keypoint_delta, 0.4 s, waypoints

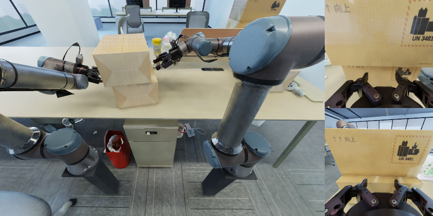R -46 334 731, -88 44 -18, -20 0 98, 87. L -325 381 668, 90 38 20, 22 0 -98, 88. Camera 514, 0 69 72, 100 0 0

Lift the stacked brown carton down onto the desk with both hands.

R506527499496492495494493504 L506501500500500500499500500
